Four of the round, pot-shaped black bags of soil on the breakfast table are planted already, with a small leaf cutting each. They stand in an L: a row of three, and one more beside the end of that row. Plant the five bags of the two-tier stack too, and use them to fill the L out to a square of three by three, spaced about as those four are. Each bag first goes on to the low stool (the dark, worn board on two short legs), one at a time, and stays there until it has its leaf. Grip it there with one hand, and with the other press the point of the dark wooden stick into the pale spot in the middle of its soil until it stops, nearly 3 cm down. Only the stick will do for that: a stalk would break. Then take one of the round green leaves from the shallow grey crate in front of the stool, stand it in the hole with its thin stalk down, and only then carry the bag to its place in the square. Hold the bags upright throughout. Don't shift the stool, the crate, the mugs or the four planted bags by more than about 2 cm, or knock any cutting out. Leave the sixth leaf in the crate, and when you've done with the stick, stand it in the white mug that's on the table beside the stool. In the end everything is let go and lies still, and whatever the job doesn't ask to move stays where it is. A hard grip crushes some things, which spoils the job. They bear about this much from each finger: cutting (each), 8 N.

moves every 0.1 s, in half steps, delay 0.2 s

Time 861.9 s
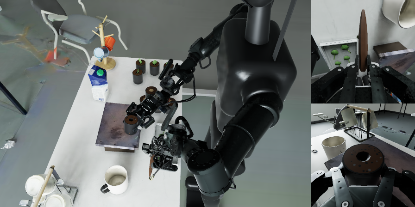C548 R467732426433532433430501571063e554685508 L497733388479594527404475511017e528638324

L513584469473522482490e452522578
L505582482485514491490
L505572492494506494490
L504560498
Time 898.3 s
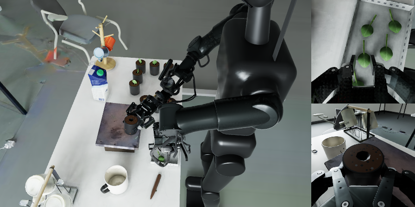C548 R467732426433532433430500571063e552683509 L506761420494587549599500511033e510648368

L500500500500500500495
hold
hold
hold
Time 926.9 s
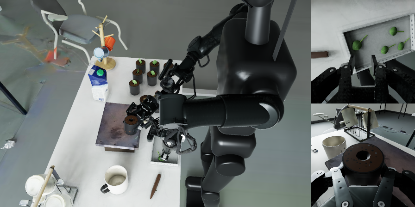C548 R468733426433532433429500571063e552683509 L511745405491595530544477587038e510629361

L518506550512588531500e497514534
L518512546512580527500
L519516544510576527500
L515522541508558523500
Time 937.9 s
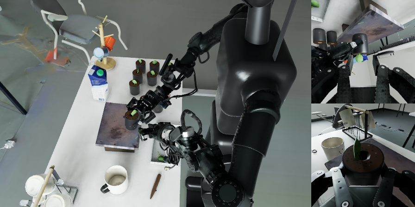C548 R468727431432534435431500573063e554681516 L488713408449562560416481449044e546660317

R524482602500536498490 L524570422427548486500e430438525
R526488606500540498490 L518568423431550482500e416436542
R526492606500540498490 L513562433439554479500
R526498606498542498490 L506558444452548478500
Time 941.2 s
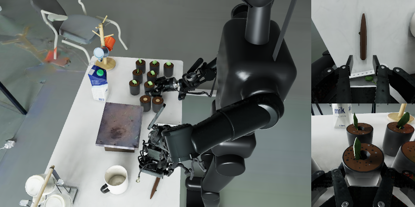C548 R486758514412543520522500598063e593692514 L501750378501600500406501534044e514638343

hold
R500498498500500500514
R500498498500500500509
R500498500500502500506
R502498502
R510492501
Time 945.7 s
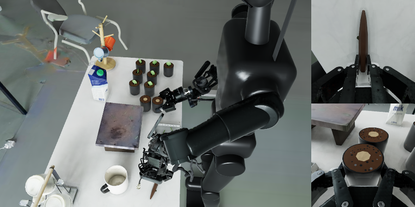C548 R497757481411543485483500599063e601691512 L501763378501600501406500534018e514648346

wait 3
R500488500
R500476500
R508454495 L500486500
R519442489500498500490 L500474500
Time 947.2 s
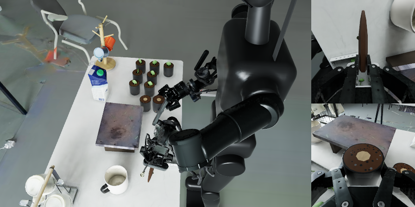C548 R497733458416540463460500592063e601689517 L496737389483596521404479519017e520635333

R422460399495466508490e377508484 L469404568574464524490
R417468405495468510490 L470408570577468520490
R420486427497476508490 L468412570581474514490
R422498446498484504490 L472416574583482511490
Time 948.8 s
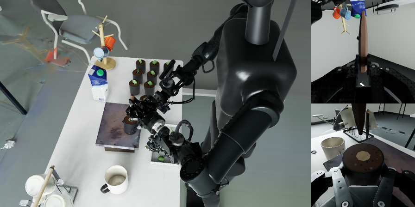C548 R467732426432531434430501572063e559689505 L474693432440501580420488441018e528661331

R502504500
R502504500
R502504500
R502504500
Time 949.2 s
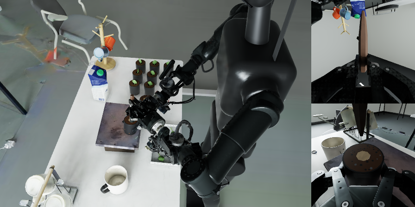C548 R467732426432531433430500571063e558688505 L474693432440501580420489441018e529662331

R502504500
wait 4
R502504500 L498508500
R502504500 L496518498
R502504500 L496528498
R502504500 L496532498
R502504500e487490509 L496534498
R502504500e485488509 L498532498
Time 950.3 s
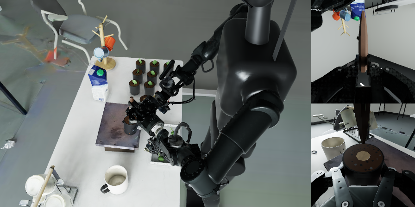C548 R467732426432531433430500571063e558688505 L473697432440501580420488441018e529664332

R502504500 L498532498
R502504500 L498532498
R502504500 L500534496
R502504500 L500530496
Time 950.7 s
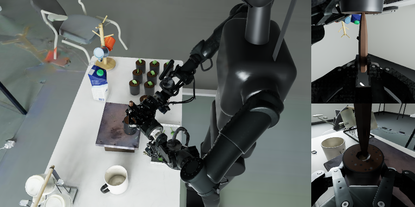C548 R467732426432531433430501572063e556687506 L473702432440500580420488441018e529667334

R502504500 L498524496
R502504500 L498520498
R502504500e489490507 L498514498e510514501
R502504500e489490507 L498510496e510510499
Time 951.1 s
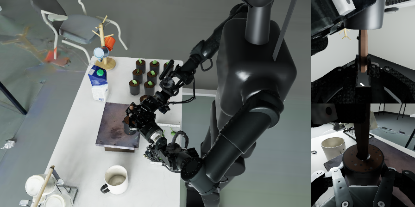C548 R467732426432531433430501572063e556687506 L473707432441500580420489441018e530670336

R502504500 L498510496
R502504500 L498510496
R502504500 L498510496
R502504500 L500510496
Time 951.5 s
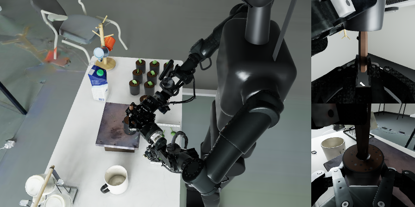C548 R467732426432531434430501572063e555686507 L472707432441499580420489441018e531671336

R502504500 L500508496
R502504502 L500508496
R502504502 L500508498
R502504500 L500508498
R502504500 L500508496
R502504500 L500508496
R502504500 L500508498
R502504500 L500508498
R502504500 L500508496
R502504500 L500508496
R502504500 L500492498
R502504500 L502476500
R502504502 L506446500
R500504504 L508418505
R500504504 L513430489500502502490
R500504504e490492505 L516454473496500502490
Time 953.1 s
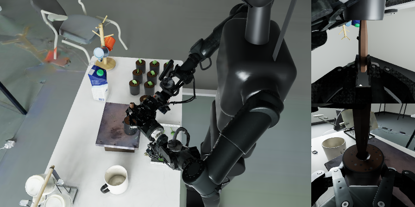C548 R467732425432531433430501571063e555685507 L474702432440502580420489441018e531667333

R500502504e489490507 L522496450482498501490
R500500502 L533522436470500500490
L537548419442502497490
L539558411422506494490
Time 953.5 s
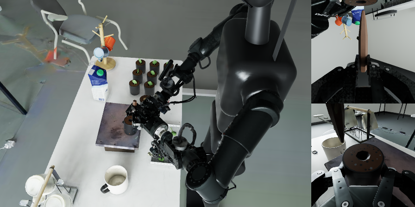C548 R467732425432531433430501571063e554685508 L478698425440510580420484442018e533659325

L538562405414514491490e519418463
L540570405411522487490e507434483
L537574409415528483490
L535576416418534477490
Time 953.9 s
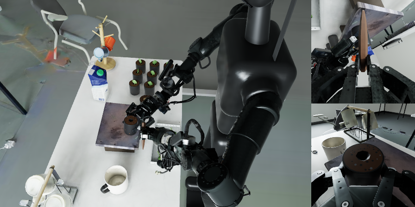C548 R467732425432531433430501571063e553684508 L488714407449558564414463466017e536645318

Re492492505 L530580424424540472490
Re490490505 L525580436430544466490
L520580447446538468490
L515578461460534471490
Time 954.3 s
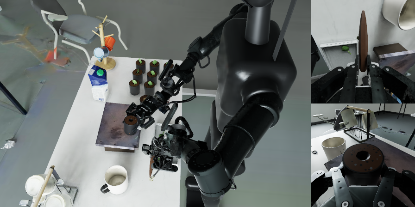C548 R467732425432531433430501571063e553684508 L497733387479594526404475510017e528638324

L512584473476522480490e452520576
L507584487487514491490e469534564
L504570496494508496490
L504558506
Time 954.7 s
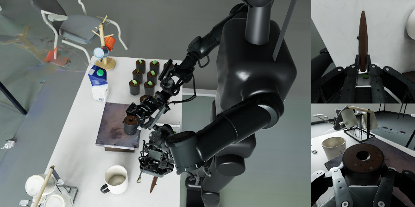C548 R467732425433531433430501571063e552683508 L500751378499600502405499532017e517641338

L504540506
L504530506
L502514506
Re494494504 L502504506
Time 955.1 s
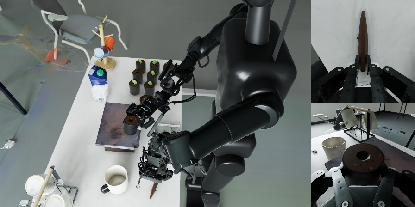C548 R467732425433531433430501571063e552683508 L501761377501600500406501534017e515648344

Re494494504 L500500506
L500500506
L500498506
L500498504
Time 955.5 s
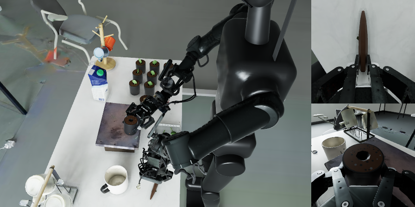C548 R467732425433531433430501571063e551682509 L501762377501600500406501534017e515649344

hold
L500498502502502500522
L500498500500500500522
L500498498500500500516
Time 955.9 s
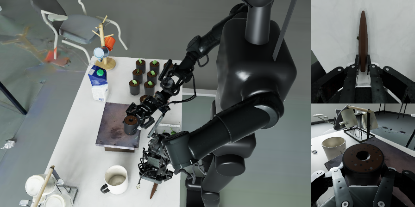C548 R467732425433532433430501571063e551682509 L501762378501600501406501534019e515649344

hold
L500482500
L500466498
L500454502500506502500
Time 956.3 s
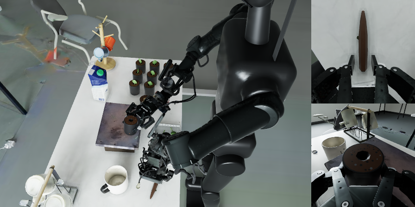C548 R467732425433532433430501571063e551682509 L501762378501600501406500535038e515648344

L499452508502512502500e492450501
L501464518506534506500e491454509
L498474524507552511500
L506482529509572513500
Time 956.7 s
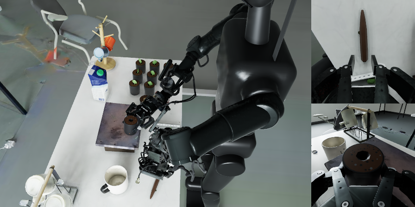C548 R467732425433532433430501571063e551682509 L501754379500600502410499543038e514641343

L506486531509586515500
L507490533509590517500
L507492535508590521500
L509494533506590523500
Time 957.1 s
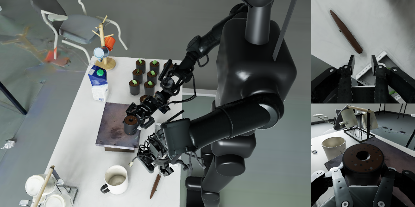C548 R467732425433532433430501571063e551682509 L502750385493599511446487583038e513635346

L511496535506590523500
L509498535506590525500
L509500533506590527500e494498522
L509500533506588529500e494502522
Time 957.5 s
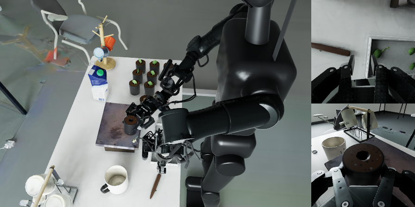C548 R467732425433532433430501571063e551682509 L502749392486596524513478597038e511632351

L509502533506586531500
L508504531505582533500
L506506531505576533500
L506510529504560526500
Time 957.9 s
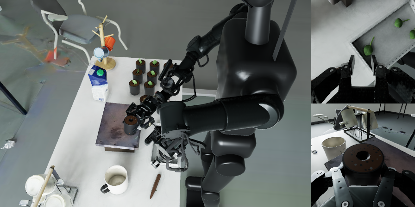C548 R467732425433532433430501571063e551682509 L504749398485591538573484567038e510632356

L504514528502546520500
L504516522501530512500
L503516516501516508500
L501510508502506504500e500514498
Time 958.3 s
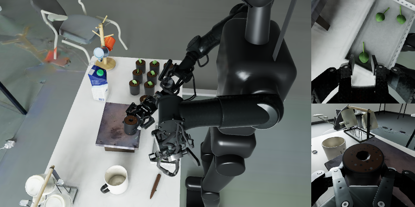C548 R467732425433532433430501571063e551682509 L505751404486588546595498532038e509635363

L502506502e501506492
hold
hold
hold
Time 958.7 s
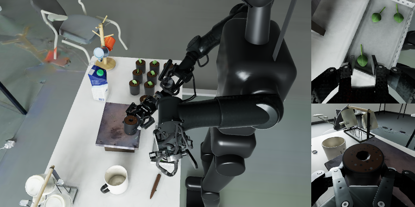C548 R467732425433532433430501571063e551682509 L505753406487587548596500527038e509637364

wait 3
L500512500
L500526500
L504534500
L506534502
L506528504
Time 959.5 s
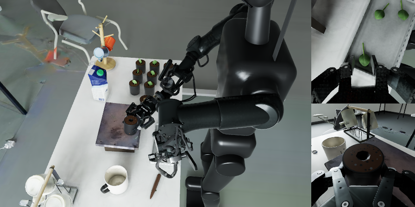C548 R467732425433532433430501571063e551682509 L504756405486587547596501528038e509640364

L506522504
L504512504e503514490
L504504504e503506490
L500500500500500498495
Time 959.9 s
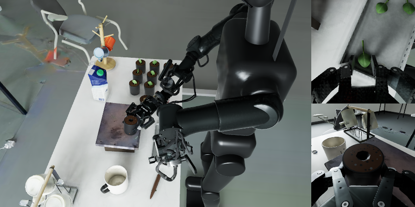C548 R467732425433532433430501571063e551682509 L505761405486587547596501527038e510645364

L500500498500500500495
L500500500500500500495
L502500500500500500495
L502500500500500500495
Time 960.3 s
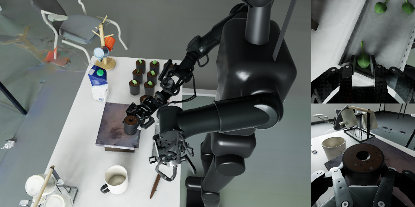C548 R467732425433532433430501571063e551682509 L504761405486587547596500527033e510646363

L502500500500500500495
hold
hold
hold
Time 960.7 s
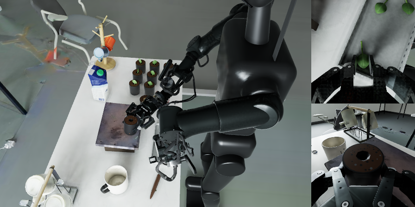C548 R467732425433532433430501571063e551682509 L505761405486587547596500527028e510645363

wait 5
L500486500
L500470500
L494448502500496498500
L490436501502494498500
L481430511509474491500
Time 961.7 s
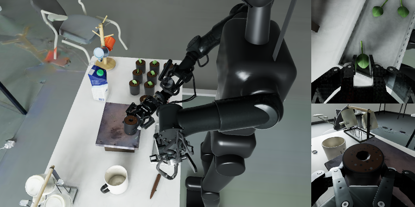C548 R467732425433532433430501571063e551682509 L506757406487587547596499527028e510642362

L477432514513456483500
L475434516520438472500
L473438516527424464500
L471442518531418462500e524498420
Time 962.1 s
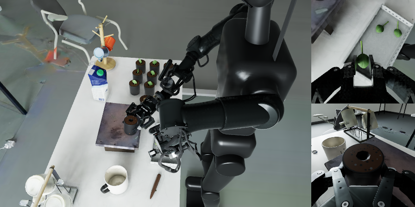C548 R467732425433532433430501571063e551682509 L503744408485585550586487549028e510632356

L475446516533418459500e528506422
L475450514536418457500
L473450516536420457500
L475450516538422455500
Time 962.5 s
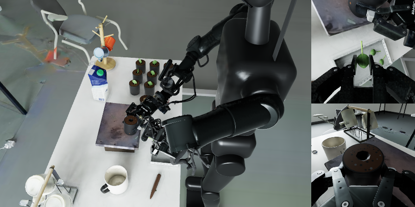C548 R467732425433532433430501571063e551682509 L498733412477579557537453580028e515631343

L472448518540424455500
L471450518544424453500
L471450518546426453500
L471454518546428453500
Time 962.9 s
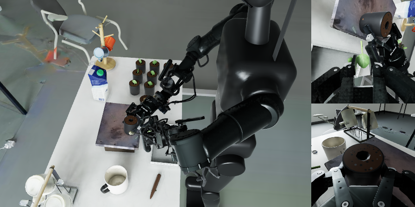C548 R467732425433532433430501571063e551682509 L493723416468571563472430566028e520634333

L470454520546430453500
L470456522550434452500
L468456522552434452500
L466460521550440456500
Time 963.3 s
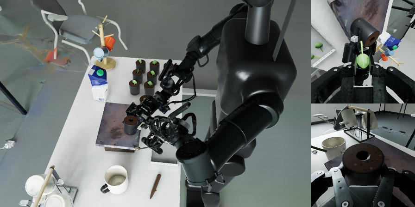C548 R467732425433532433430501571063e551682509 L486712421457562566425435513028e523640328

L468462526550446458500e512554501
L468476526541458467500e507552509
L466490523530468474500
L472514518519480483500
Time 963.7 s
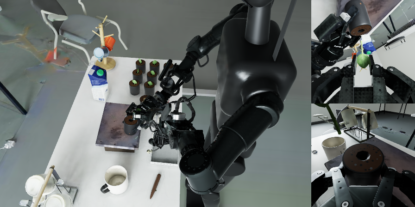C548 R467732425433532433430501571063e551682509 L479704426448553566415466460028e526649328

L477532512513488493500
L488540503506494496500
L494534500
L496520500
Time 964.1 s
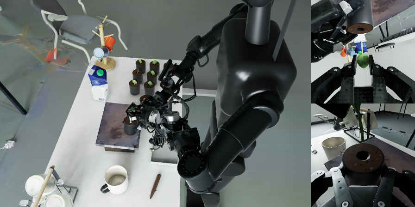C548 R467732425433532433430501571063e551682509 L474707429444550566418481446028e525655331

L498508500
hold
hold
hold
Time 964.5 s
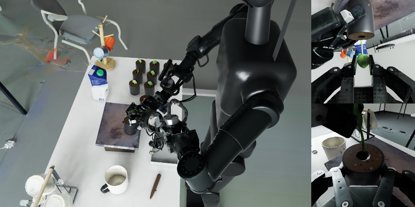C548 R467732425433532433430501571063e551682509 L474710429444550566418482445028e526658332

L498506498
L496514498
L496522498
L498524498
L498526498
L498526498
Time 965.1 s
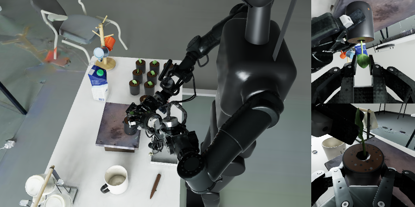C548 R467732425433532433430501571063e551682509 L473713429444550566419481445028e526659332

L498522498
L498520498
L498510498
L500504498
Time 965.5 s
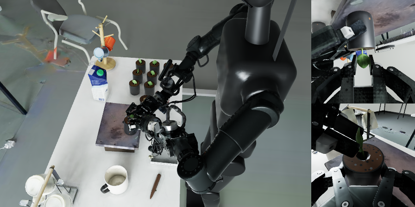C548 R467732425433532433430501571063e551682509 L473718428444550566419482445028e526661333

hold
hold
L500500500500500500516
L500500500500500500516
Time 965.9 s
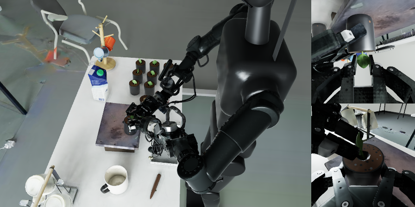C548 R467732425433532433430501571063e551682509 L473719428444550566419482445028e526661333

L500498500500500500511
hold
L509486489
L516474479
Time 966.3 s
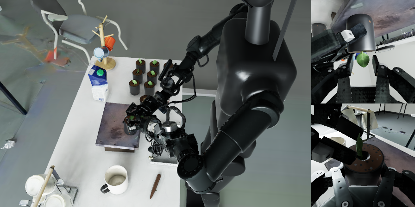C548 R467732425433532433430501571063e551682509 L473718428444550566418482445043e527661333

L523462466
L527458460
L530454456
L530454452
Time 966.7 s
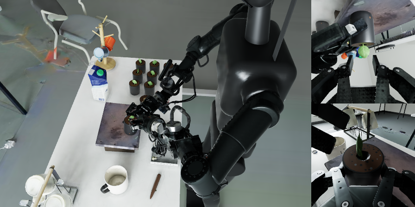C548 R467732425433532433430501571063e551682509 L477713424445550567418482446043e529657328

L523466462
L514478473
L505490486
L498496494e508506495
